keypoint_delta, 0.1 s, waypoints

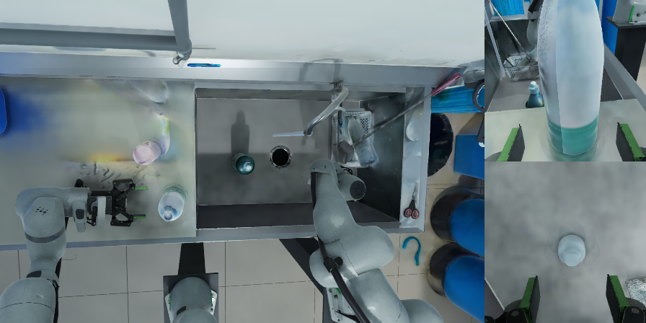R 580 1423 -207, 0 100 0, 26 0 97, 64. L -156 1055 -224, 98 20 -8, -8 0 -100, 86. Camera 1506, 14 99 -9, 99 -14 0

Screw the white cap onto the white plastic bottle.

R498552501502501505498500497 L500498500499504496501504504
